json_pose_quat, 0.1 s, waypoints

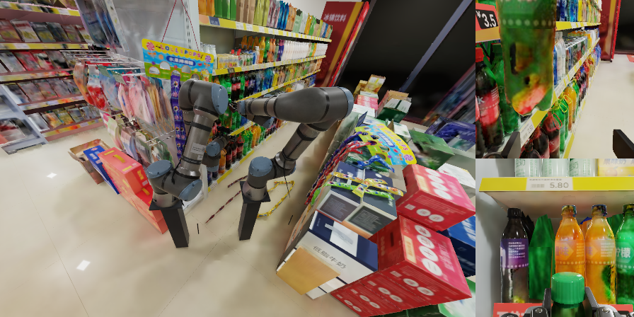R 465 -124 966, 67 73 13, 74 -68 0, 33. L 397 -126 763, 89 -41 -21, -42 -91 1, 88. Camera -576 3 1346, 75 -17 -63, -14 -99 9
{"right": {"position": [0.465, -0.124, 0.966], "rotation": [0.303, -0.604, -0.265, -0.688], "gripper": 0.033}, "left": {"position": [0.397, -0.126, 0.763], "rotation": [0.137, 0.761, -0.165, 0.612], "gripper": 0.088}}

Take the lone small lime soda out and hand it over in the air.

{"right": {"position": [0.461, -0.131, 0.941], "rotation": [0.308, -0.600, -0.265, -0.689], "gripper": 0.000}, "left": {"rotation": [0.132, 0.763, -0.165, 0.611]}}
